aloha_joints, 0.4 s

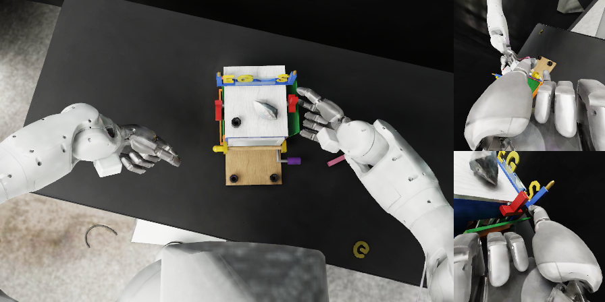R joints 80 -36 -14 66 31 -12 -25, 545 -59 125, 34 94 -8, 8 5 100, 53, tips -53 -65 200, -50 -130 201, -24 -78 96, -5 -82 91, 16 -87 80. L joints 61 -64 1 91 -7 24 -30, 319 186 151, -33 -93 -18, 13 14 -98, 26, tips -45 77 196, -44 111 196, -25 77 99, -5 79 94, 14 83 85. Camera 245 48 1012, 15 4 -99, 24 -97 0
[1.058, -1.118, 0.025, 1.581, -0.124, 0.415, -0.522, 0.28, -0.045, 0.077, 0.196, -0.044, 0.111, 0.196, -0.025, 0.077, 0.099, -0.005, 0.079, 0.094, 0.014, 0.083, 0.085, 1.388, -0.626, -0.242, 1.146, 0.545, -0.202, -0.440, 0.57, -0.053, -0.065, 0.200, -0.050, -0.130, 0.201, -0.024, -0.078, 0.096, -0.005, -0.082, 0.091, 0.016, -0.087, 0.080]

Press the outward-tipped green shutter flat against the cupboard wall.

[1.058, -1.118, 0.025, 1.581, -0.124, 0.415, -0.522, 0.30, -0.045, 0.077, 0.196, -0.044, 0.110, 0.196, -0.025, 0.077, 0.099, -0.005, 0.079, 0.094, 0.014, 0.083, 0.085, 1.376, -0.617, -0.232, 1.136, 0.562, -0.186, -0.442, 0.56, -0.053, -0.065, 0.200, -0.050, -0.130, 0.201, -0.024, -0.078, 0.096, -0.005, -0.082, 0.091, 0.016, -0.087, 0.080]
